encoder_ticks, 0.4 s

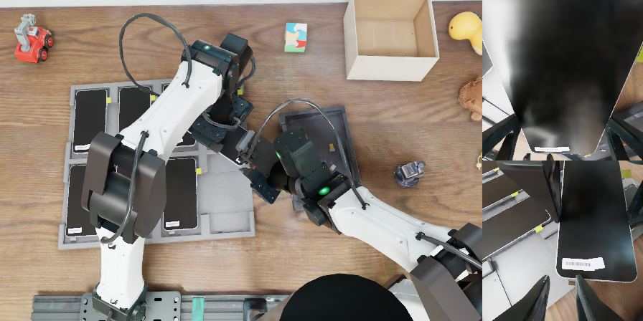R joints 37 86 37 6 -16 -13, 281 13 94, 40 64 -65, 84 -55 -2, 25. L joints -27 122 103 -74 6 -81, 349 58 95, -9 -7 -99, 82 -58 -4, 76. Camera 18 15 885, 33 1 -94, 0 -100 -2
2465,3026,2471,2119,1860,1902,25,1740,3438,3221,1203,2122,1131,76

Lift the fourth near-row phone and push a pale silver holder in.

2454,3044,2441,2145,1877,1900,26,1744,3438,3220,1206,2109,1132,60
